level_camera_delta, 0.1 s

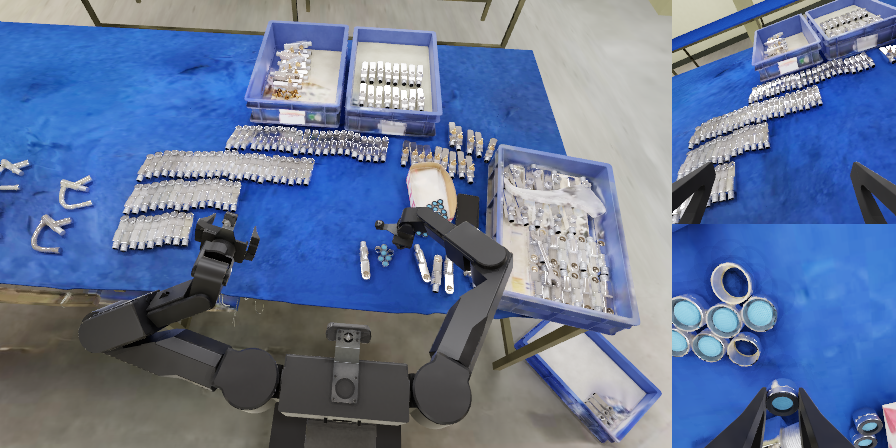R 246 1182 629, -1 100 0, 31 0 95, 23. L -248 792 476, 7 36 93, 94 30 -18, 99. Camera 1220, 1 86 52, 100 -1 0

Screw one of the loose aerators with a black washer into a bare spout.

R475461493514487522493 L509514504496506494499
